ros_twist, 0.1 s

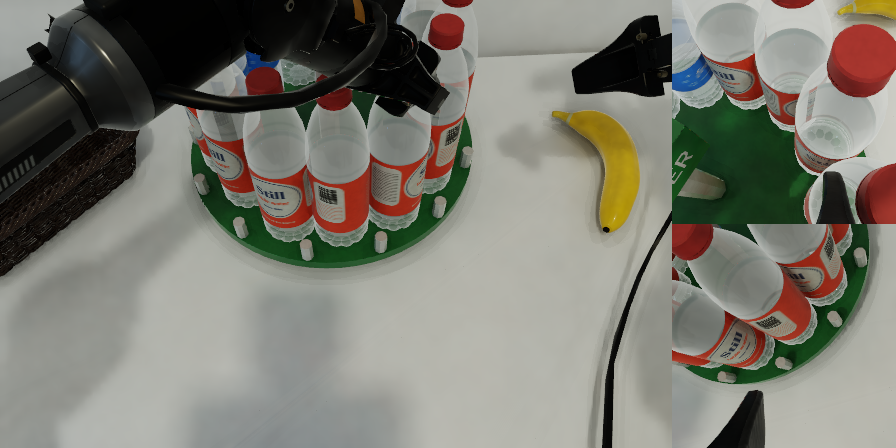R 349 -225 251, 43 52 -73, 43 -83 -34, 100. L 358 -38 251, 46 -48 -75, -74 -68 -2, 46. Camera -8 10 587, 54 3 -84, -1 -100 -4

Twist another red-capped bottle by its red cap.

right_twist: {linear: {x: 0.000, y: 0.000, z: 0.000}, angular: {x: 0.00, y: 0.00, z: 0.00}}
right_gripper: {position: 0.100}
left_twist: {linear: {x: 0.000, y: 0.000, z: 0.000}, angular: {x: 0.00, y: 0.00, z: 0.00}}
left_gripper: {position: 0.047}
